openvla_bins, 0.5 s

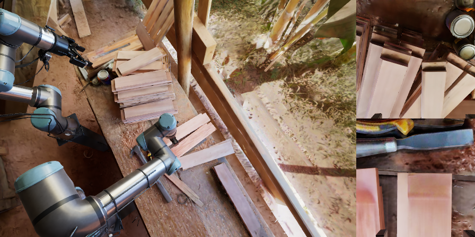R -45 108 1055, 0 31 95, -53 -81 26, 81. L -422 -285 829, 40 5 91, -50 -82 27, 88. Camera 1100, 0 -31 -95

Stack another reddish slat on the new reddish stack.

127 134 146 128 128 128 235 128 128 128 128 128 128 255
